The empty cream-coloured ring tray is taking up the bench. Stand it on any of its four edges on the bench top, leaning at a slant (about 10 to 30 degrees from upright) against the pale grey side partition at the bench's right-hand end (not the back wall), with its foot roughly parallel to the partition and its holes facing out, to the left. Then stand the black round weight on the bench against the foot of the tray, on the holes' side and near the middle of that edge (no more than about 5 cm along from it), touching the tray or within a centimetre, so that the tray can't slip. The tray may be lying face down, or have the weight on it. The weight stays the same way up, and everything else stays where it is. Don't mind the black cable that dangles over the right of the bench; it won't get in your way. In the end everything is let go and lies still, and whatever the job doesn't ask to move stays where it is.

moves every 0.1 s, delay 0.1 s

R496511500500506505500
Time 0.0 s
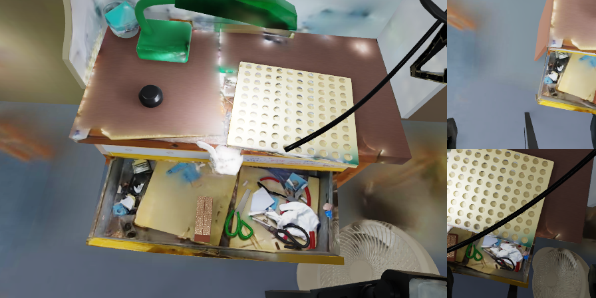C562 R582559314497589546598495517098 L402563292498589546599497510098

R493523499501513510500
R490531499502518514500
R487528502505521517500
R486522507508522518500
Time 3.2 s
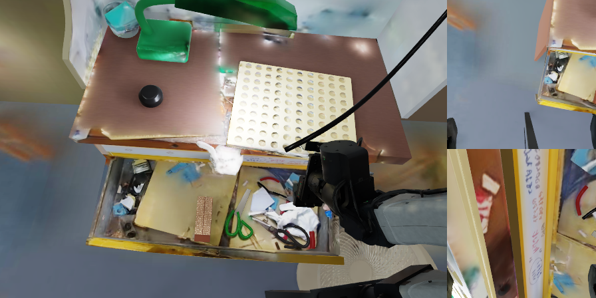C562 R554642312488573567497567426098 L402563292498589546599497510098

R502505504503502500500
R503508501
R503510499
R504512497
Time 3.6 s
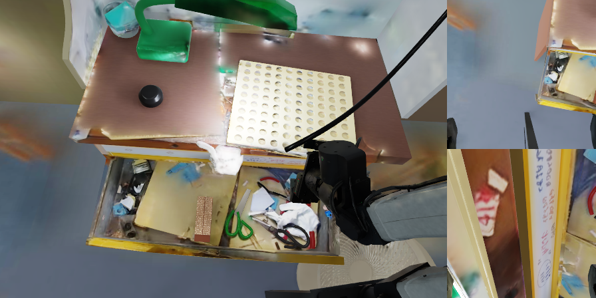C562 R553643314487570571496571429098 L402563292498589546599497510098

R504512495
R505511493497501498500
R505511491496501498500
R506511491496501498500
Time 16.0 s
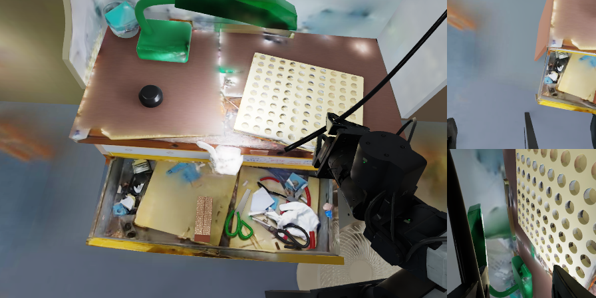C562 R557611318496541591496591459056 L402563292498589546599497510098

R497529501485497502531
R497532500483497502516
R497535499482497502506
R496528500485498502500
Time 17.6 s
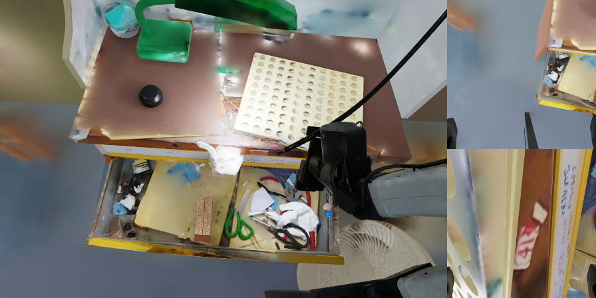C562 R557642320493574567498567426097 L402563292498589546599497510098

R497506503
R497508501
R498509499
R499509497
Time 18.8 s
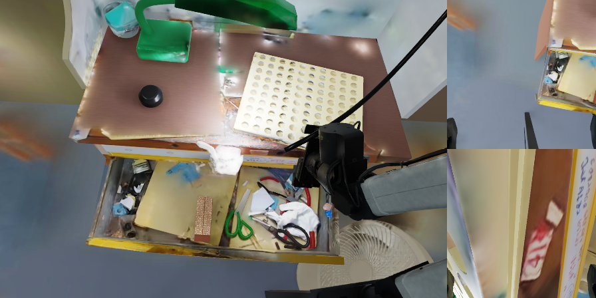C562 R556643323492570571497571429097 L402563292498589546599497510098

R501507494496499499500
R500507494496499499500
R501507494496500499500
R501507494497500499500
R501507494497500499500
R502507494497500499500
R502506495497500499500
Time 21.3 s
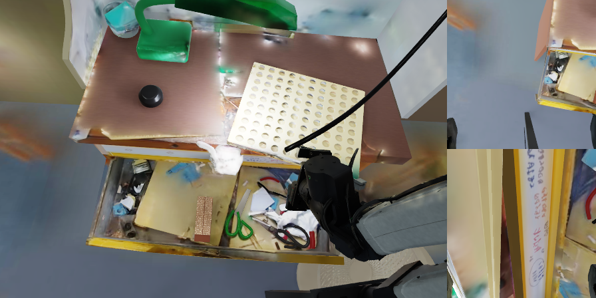C562 R552644310493566575499575433098 L402563292498589546599497510098

R504499496503504501489
R504496499505504500489
R503492502508505500482
R502487505511506500487
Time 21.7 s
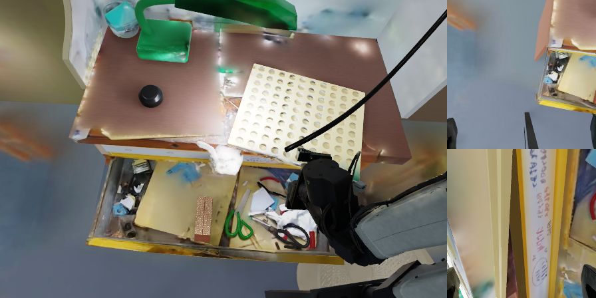C562 R552643310495563577498577437086 L402563292498589546599497510098

R503484507514507500481
R503481509516507500487
R502483508513506501493
R502485506509504502500
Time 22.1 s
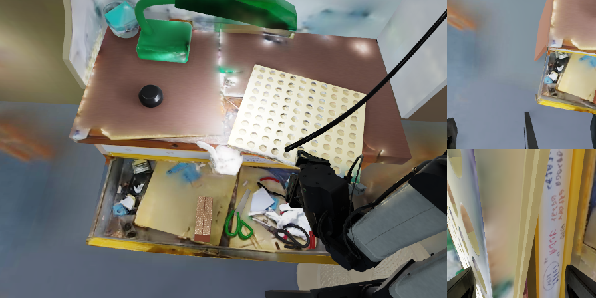C562 R552642312499556583498583444065 L402563292498589546599497510098

R502485506508504502500
R502486506507503502500
R501486506507504502500
R502487506506504502500
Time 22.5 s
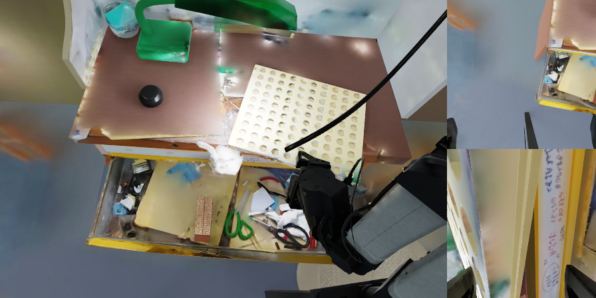C562 R552642311500555584499584445064 L402563292498589546599497510098

R501488507506503502500
R500488507506503503500
R498488507506502503500
R496488507505501504500
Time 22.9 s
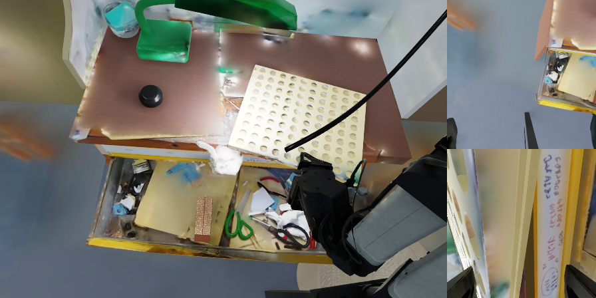C562 R554642310503555584499584445064 L402563292498589546599497510098

R495489507505500504500
R495490507504500504500
R496493505503500503500
R496495504502500502500
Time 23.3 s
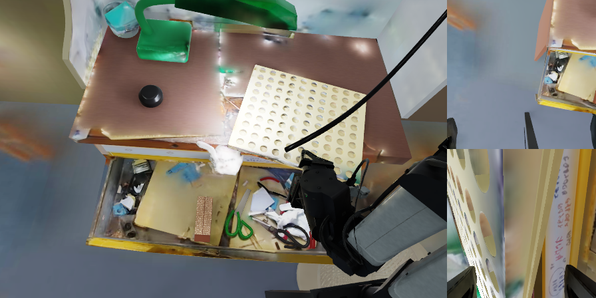C562 R553640311503552585497585448064 L402563292498589546599497510098

R496497503
R498498502
hold
hold
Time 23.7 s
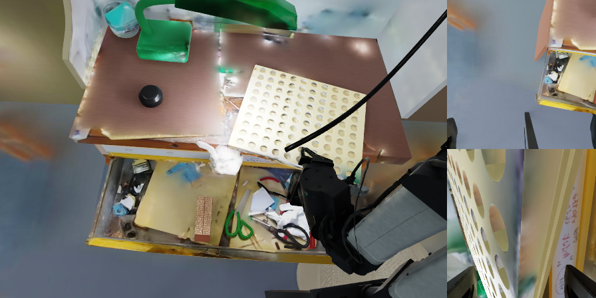C562 R553639312502551586496586449064 L402563292498589546599497510098

hold
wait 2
R501501505502503499500
R502500510505506499500
R503500514508509498495
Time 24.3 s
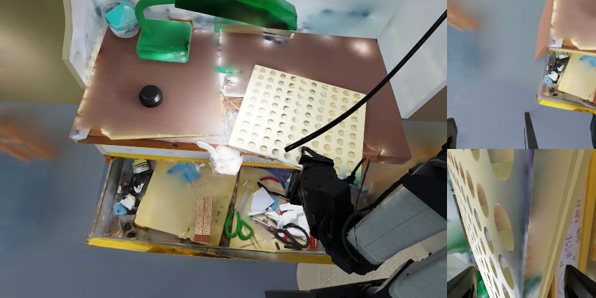C562 R553639313503550587495587451064 L402563292498589546599497510098

R504500514509510498495
R504497510508508499490
R504496506506505500492
R503497502503503500495
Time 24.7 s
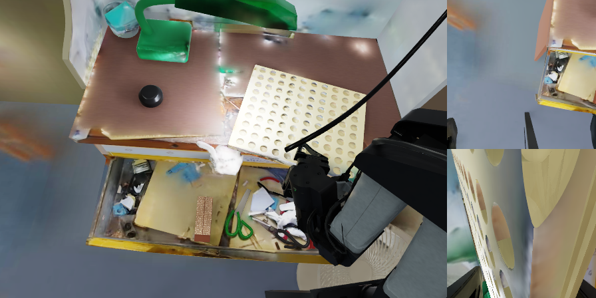C562 R553639318511543589493590457054 L402563292498589546599497510098

R503501499
R503503498
R502504498
R501504498499500499490
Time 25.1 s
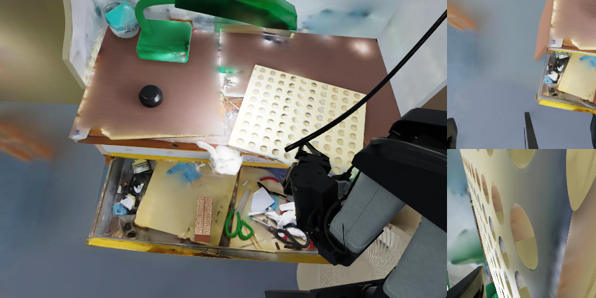C562 R553638318512541590492591460051 L402563292498589546599497510098

R501503498499500499490
R501502499499500499495
hold
hold
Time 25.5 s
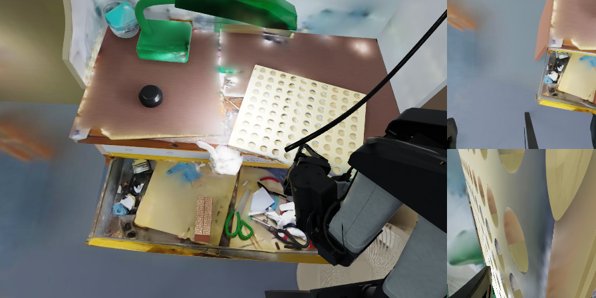C562 R553639318512541590492591459042 L402563292498589546599497510098

hold
R500500499500500500483
R500499499500500500483
R501494499500500500466
R500491499499500501470
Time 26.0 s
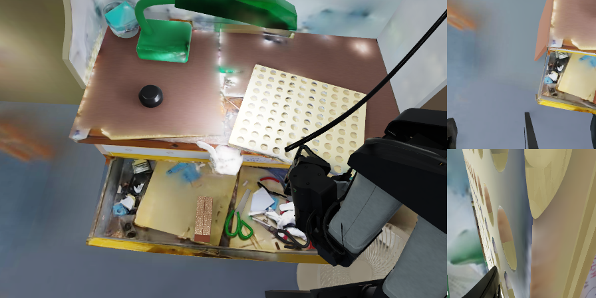C562 R553638318513539591494592461029 L402563292498589546599497510098

R500484498499499501473
R502483495498499500477
R504486491497499498481
R504488489496499497486
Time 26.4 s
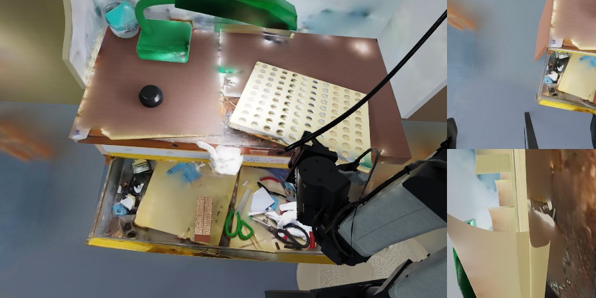C562 R552625321514529595493596472015 L402563292498589546599497510098

R504481492500500497486
R502471495503500497486
R502477497504501498490
R502480501505501499490
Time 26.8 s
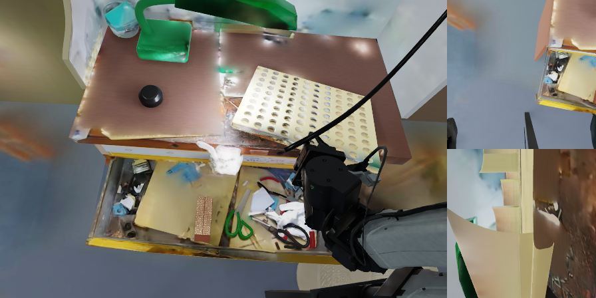C562 R553620318513531594497595469014 L402563292498589546599497510098

R502486502505502500490
R501486503505502501490
R501484504506502502490
R501484504506502502490
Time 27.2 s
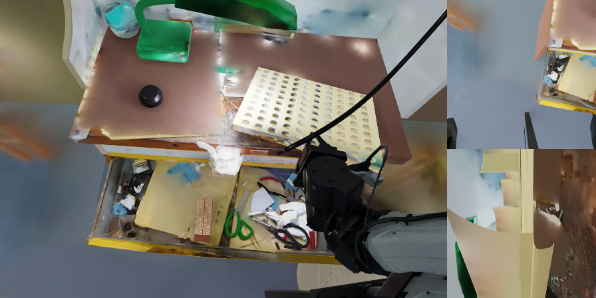C562 R553620317513532594499595468014 L402563292498589546599497510098

R500485504506502502490
R500486504505501502490
R499487504505501503490
R498489503504500503490
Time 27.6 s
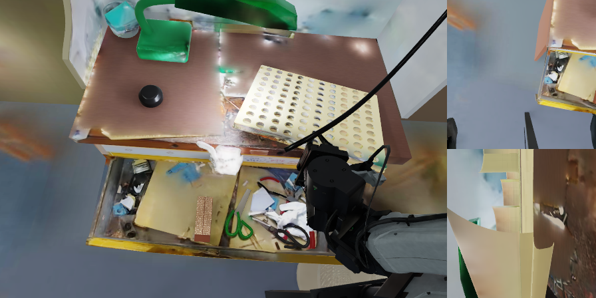C562 R554619318515530594500595470014 L402563292498589546599497510098

R498493503503500503490
R498496502
R498498502
R498499502
